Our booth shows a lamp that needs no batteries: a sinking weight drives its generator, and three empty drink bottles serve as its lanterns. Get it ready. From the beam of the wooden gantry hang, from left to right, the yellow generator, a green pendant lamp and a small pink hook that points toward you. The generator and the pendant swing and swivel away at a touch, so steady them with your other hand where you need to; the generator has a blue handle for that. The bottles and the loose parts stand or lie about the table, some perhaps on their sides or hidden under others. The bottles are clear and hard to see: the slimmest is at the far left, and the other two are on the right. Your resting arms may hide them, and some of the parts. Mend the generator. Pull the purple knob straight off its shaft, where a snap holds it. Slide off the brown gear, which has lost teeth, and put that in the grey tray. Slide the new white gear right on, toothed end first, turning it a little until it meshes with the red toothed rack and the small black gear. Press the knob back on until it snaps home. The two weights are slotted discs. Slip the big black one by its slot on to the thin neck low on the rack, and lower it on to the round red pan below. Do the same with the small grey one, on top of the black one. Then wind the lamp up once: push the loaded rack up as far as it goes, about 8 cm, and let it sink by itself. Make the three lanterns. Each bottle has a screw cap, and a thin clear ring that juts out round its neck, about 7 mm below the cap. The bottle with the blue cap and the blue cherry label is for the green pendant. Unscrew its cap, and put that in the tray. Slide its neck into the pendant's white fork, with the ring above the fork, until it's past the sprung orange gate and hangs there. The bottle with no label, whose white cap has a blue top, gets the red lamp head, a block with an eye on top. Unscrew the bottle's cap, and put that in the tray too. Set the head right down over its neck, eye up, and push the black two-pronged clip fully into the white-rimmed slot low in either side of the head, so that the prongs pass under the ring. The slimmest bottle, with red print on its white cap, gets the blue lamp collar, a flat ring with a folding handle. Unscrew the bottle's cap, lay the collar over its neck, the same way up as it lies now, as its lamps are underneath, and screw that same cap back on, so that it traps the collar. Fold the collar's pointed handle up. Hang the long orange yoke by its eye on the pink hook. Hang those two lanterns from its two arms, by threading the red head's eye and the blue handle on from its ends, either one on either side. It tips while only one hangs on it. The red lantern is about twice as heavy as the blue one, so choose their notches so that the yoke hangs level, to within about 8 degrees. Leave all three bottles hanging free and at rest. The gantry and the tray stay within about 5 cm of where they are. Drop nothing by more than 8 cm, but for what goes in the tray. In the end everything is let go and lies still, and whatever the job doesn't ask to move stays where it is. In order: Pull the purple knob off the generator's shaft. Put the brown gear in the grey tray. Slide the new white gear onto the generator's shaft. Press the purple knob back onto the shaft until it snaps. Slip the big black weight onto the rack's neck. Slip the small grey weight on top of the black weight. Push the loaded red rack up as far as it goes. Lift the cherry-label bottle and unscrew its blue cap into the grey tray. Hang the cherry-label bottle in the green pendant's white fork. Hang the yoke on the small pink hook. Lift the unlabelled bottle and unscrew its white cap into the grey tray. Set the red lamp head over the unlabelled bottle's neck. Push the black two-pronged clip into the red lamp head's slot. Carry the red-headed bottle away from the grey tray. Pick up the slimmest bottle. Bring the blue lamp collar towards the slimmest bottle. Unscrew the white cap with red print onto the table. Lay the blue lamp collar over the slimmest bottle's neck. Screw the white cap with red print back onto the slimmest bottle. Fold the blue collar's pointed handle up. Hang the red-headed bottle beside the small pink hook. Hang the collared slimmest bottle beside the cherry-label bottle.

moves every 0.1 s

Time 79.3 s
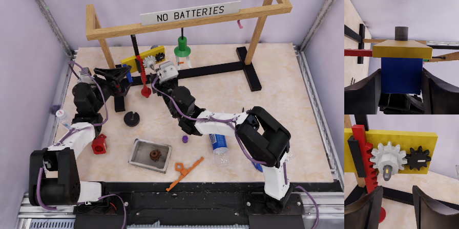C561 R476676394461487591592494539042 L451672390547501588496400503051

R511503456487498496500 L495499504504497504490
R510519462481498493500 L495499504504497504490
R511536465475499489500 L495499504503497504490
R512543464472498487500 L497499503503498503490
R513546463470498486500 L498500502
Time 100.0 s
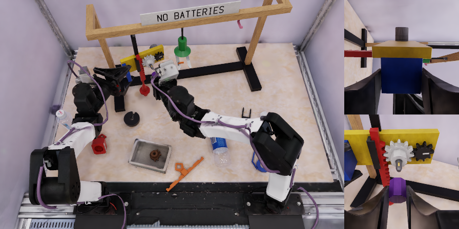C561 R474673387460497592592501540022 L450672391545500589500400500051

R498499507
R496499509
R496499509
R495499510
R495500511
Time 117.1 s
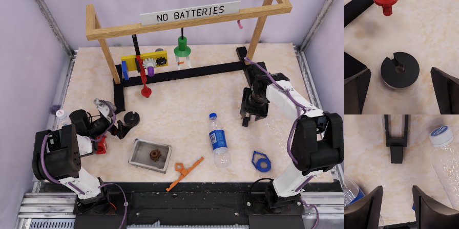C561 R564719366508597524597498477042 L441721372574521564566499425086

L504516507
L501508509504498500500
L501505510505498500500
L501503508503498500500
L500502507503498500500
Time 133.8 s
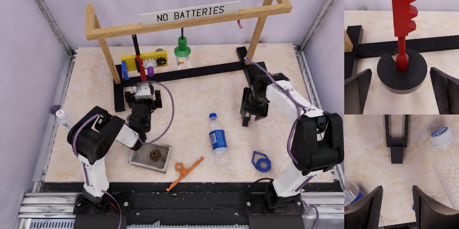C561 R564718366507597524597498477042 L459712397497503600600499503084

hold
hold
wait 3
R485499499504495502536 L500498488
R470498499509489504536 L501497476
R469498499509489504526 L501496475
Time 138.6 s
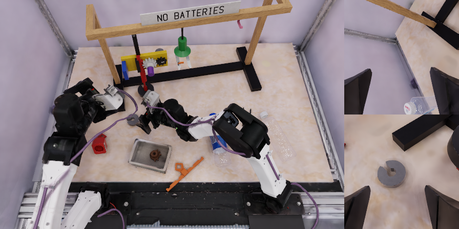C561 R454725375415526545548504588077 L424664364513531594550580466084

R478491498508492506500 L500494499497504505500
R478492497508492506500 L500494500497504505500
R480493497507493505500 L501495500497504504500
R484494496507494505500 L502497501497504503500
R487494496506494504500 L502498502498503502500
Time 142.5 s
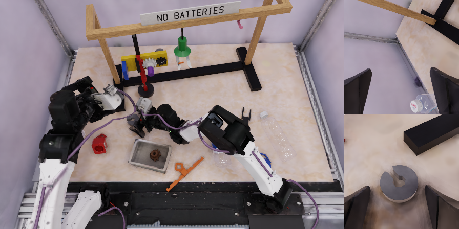C561 R445735375410521539540500592077 L423662364515535593545581462084

R492497505503501504500
R493498505503501504500
R494500504502501503500
R496499503
R497499503
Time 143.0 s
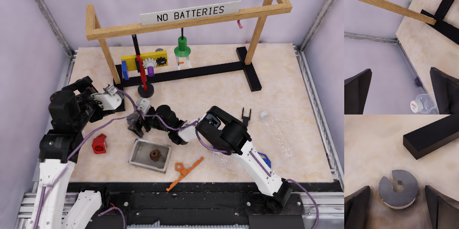C561 R444735376410519539540499592077 L423662364515535593545581462084

R498499502
R498499502
R498500502
R498500502
R499499501
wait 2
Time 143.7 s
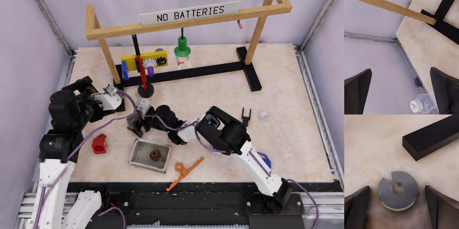C561 R443735377410518540541499591077 L423662364515535593545581462084

hold
R500499500500500501460
R500499500500500500460
R500499500500500500460
R500500500500500500460
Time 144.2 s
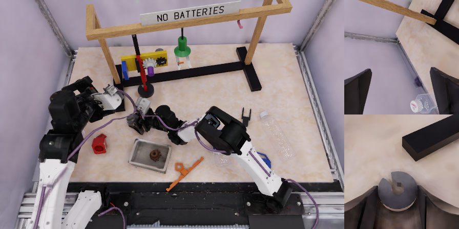C561 R443735377410518540541499591053 L423662364515535593545581462084

R500500500500499500460
R500500500500499500460
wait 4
R501480500500501500490
R502461499
R505451496501509500490
R508442493503517501490
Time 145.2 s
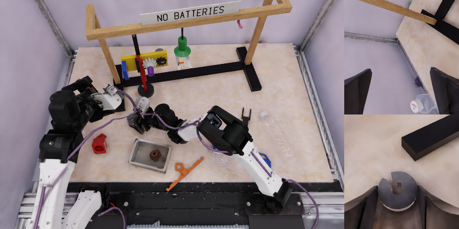C561 R444732376412520543543499590053 L423662364515535593545581462084

R511442491505523503490
R513450492505527504490
R519461499504530504490
R526466508504532504490
R530464513505533505490
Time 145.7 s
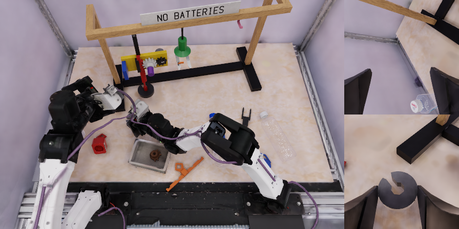C561 R445723371424519562563495578053 L423662364515535593545581462084

R532458515506534506490
R534453516506533507490
R535452515506533508490
R538453516506533508490
R540456517506533508490
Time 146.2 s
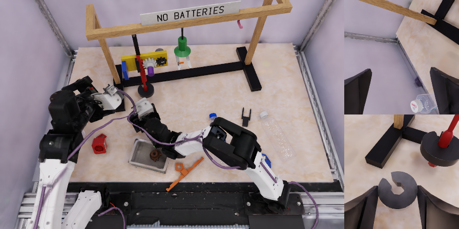C561 R455716376453514587587492548053 L423662364515535593545581462084

R541457519505533508490
R541454520505532509490
R538451522506531510490
R534451522506528509490
R531456520505525508490
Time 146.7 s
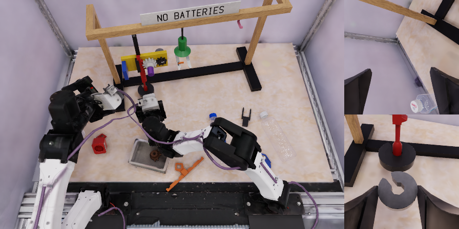C561 R465710381480508598598494521053 L423662364515535593545581462084

R524465514503518506490
R517473513502513504490
R511479515501509503490
R507480516501507503490
R505484516501506502490
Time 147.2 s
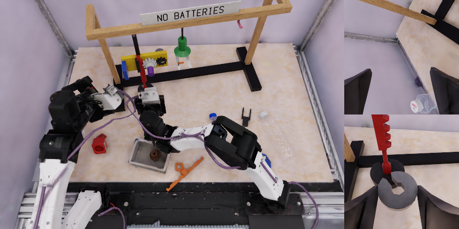C561 R467702386493504600600500507053 L423662364515535593545581462084

R505491514500506500490
R504497513500505499490
R504500513499505498490
R505500512499505498490
R506499510499504498490
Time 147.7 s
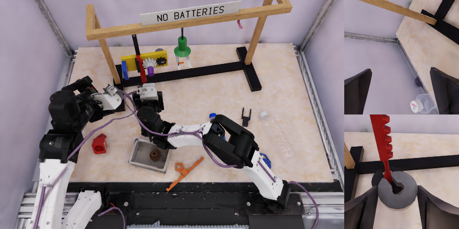C561 R466701389495503600600501505054 L423662364515535593545581462084

R507498507499504499490
R507498505499503499490
R507498505500503499490
R507497505500503499490
R506497505500503499490
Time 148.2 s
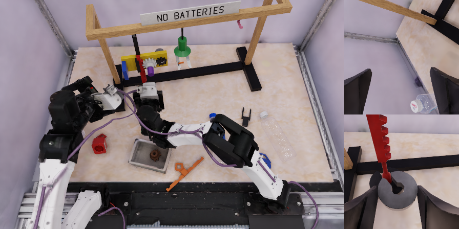C561 R467701390497503600600500503054 L423662364515535593545581462084

R505497503
R502498501
hold
hold
hold
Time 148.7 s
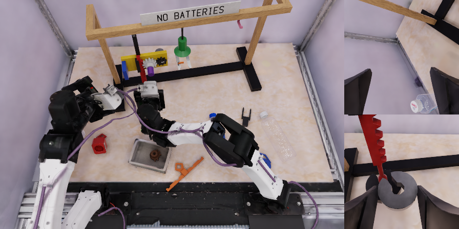C561 R468701390499504600600500501054 L423662364515535593545581462084

R499498499
R499498499
hold
R499498499
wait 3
R498497502
R496495504
R493494507
R492497507
R492503509
R492511510
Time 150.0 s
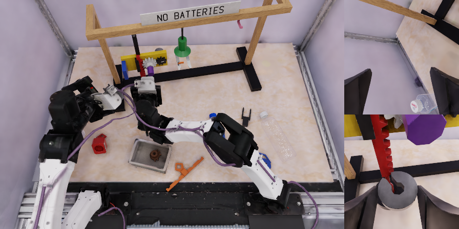C561 R465696392499502600600502501054 L423662364515535593545581462084

R493513511498499497490
R493513512498499497490
R494511511
R493509511
R493510509
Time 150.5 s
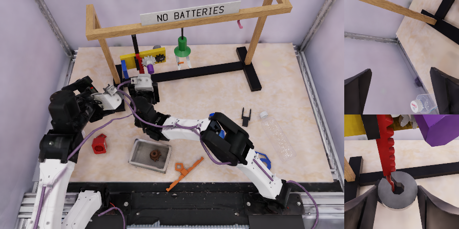C561 R463696395500503600600501500054 L423662364515535593545581462084

R493510509
R493510509
R493510509
R495510508
R496510506
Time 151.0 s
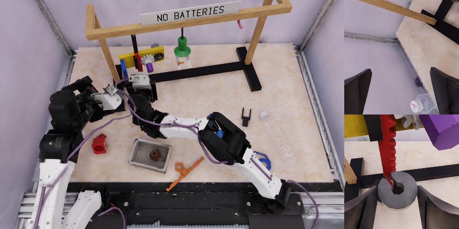C561 R461696398500503600600501500054 L423662364515535593545581462084

R498510504
R498509503
R498509503
R497509503
R498509503
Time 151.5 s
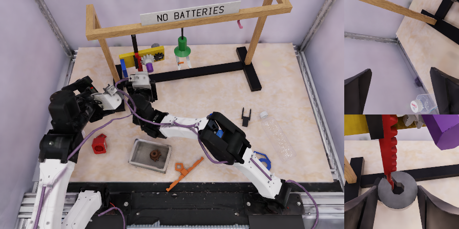C561 R461697398499503600600500501054 L423662364515535593545581462084

R498508502
R499504501
hold
R500497500
R500497500
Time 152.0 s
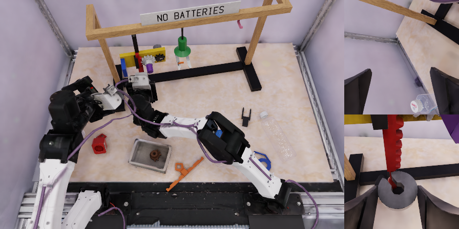C561 R460700398498504600600498502054 L423662364515535593545581462084

R500497500
R500497500
R500498500
R501498500
R500498500
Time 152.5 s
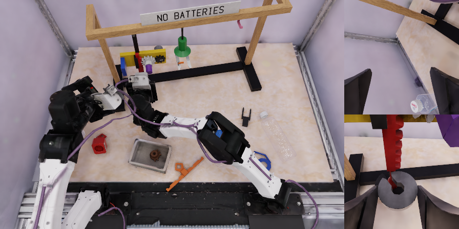C561 R460699398498504600600499502054 L423662364515535593545581462084

R500498500
R500498500
R501498500
R501498500
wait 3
R504499495
R507499491
R511499487
R513498483
R511489487
R510483487502501504490
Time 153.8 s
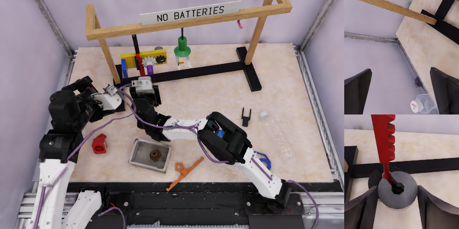C561 R464704396498506600600496502054 L423662364515535593545581462084

R509482487503501504490
R510485485502501503490
R508487487
R507488486
R506488485
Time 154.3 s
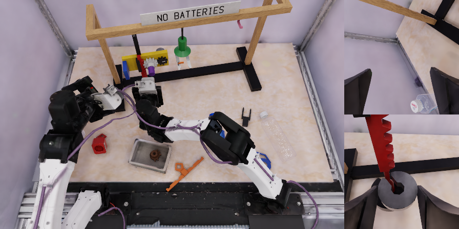C561 R466702395499505600600498501054 L423662364515535593545581462084

R508489483
R507488484
R506487486
R504487489
R503488490
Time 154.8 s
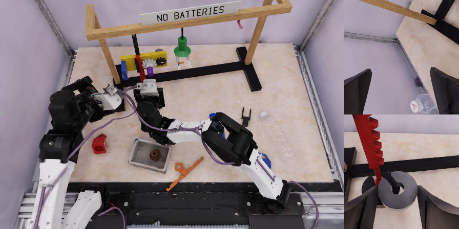C561 R467702393499504600600498501054 L423662364515535593545581462084

R503490490
R503490490
R502490492
R501492495
R501497499
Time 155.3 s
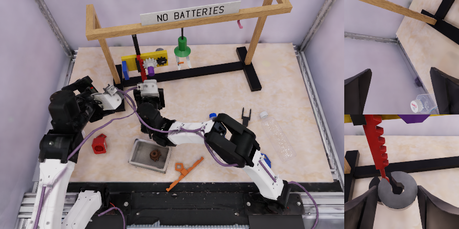C561 R468699390499503600600500501054 L423662364515535593545581462084

R502503500
R501506501
R500505501
R500503501
R500503501
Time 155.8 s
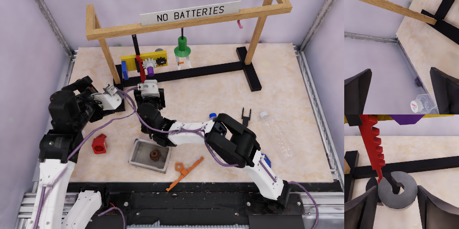C561 R468698390499503600600501501054 L423662364515535593545581462084

R500503501
R500503501
R500503501
R500503501
R500503501
R500503501
R500503501
R499503501
R499503500
R499503500
R499503500
R499503500
R499503500
R499502500
R500502501
R499502501
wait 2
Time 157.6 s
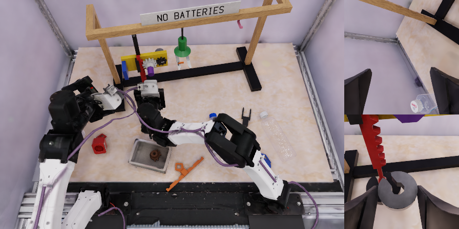C561 R468699390499503600600500501054 L423662364515535593545581462084

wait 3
R500498500
R500498500
R500498500
R500498500
R497498502
R495498505
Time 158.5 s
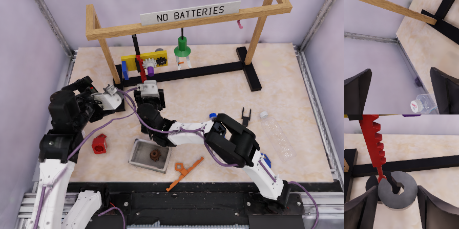C561 R468700390499504600600499501054 L423662364515535593545581462084

R492498507
R492500508
R492502508
R492503510
R493502511
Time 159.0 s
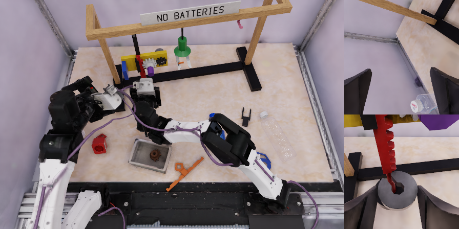C561 R464699393499503600600501501054 L423662364515535593545581462084

R493502512
R497502509
R497502509
R496502508
R495501509
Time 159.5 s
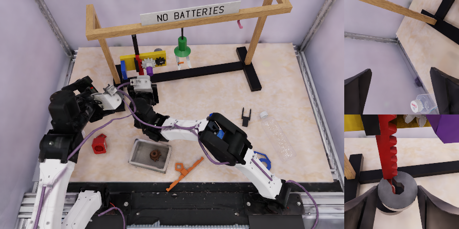C561 R462699396499503600600500501054 L423662364515535593545581462084

R495501509
R496501509
R496501509
R497502507
R499502505
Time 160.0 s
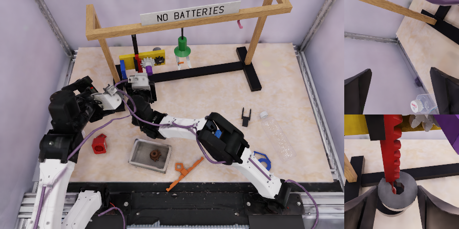C561 R460699398500503600600500500054 L423662364515535593545581462084

R500502503
R500501502
R500501502
R500501502
R500501502
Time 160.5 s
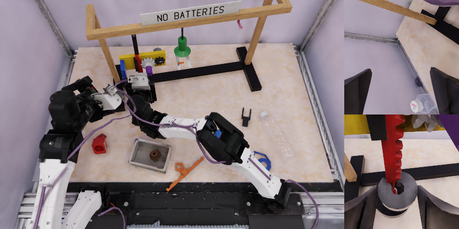C561 R460699398499503600600500501054 L423662364515535593545581462084

R500501502
hold
hold
hold
hold
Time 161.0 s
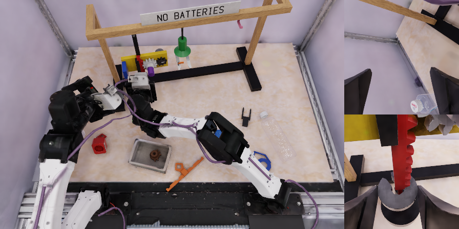C561 R460699399499504600600499501054 L423662364515535593545581462084

hold
hold
hold
hold
hold
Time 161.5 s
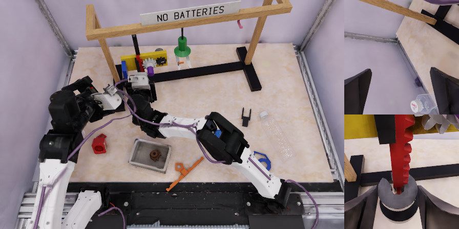C561 R460699399499504600600499501054 L423662364515535593545581462084

hold
hold
hold
hold
hold
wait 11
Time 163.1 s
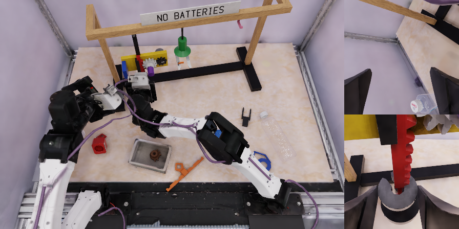C561 R460699399499504600600499501054 L423662364515535593545581462084

R502502500500500500509
R503505500
R503506500
R503509499
R503513499
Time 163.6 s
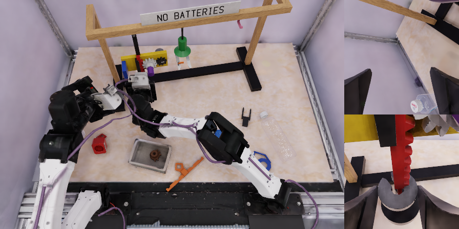C561 R460699399499503600600501501054 L423662364515535593545581462084

R503514499
R504518499
R504521499
R504520499
R504521499
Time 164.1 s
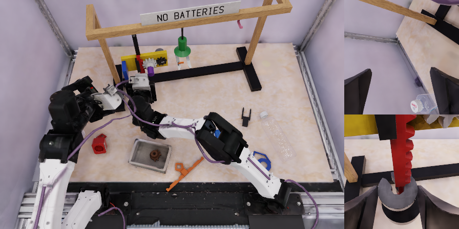C561 R459700399499502600600501501054 L423662364515535593545581462084

R504521499
R505520499
R505520499
R505521499
R505519499
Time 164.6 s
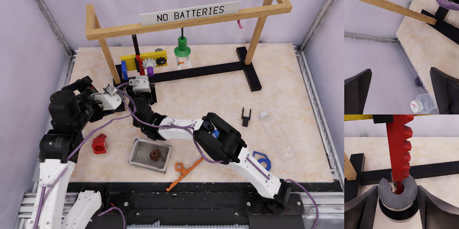C561 R459703399499502600600501501054 L423662364515535593545581462084

R505520499
R505521499
R505520499
R505518499
R505516499
